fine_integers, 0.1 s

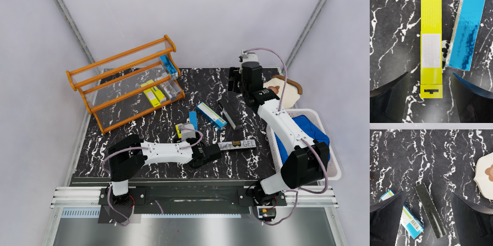R 438 -205 260, 90 2 -44, 2 -100 -1, 67. L 213 22 74, 77 24 -59, 30 -95 1, 61. Camera -170 9 941, 51 2 -86, 1 -100 -2
43825,-20452,26040,-26499,-207,-16560,6719,21348,2186,7385,-26646,-4166,-13461,6131

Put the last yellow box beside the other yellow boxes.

43825,-20452,26040,-26492,-207,-16567,6831,21614,2673,4567,-26399,-3887,-13683,6138
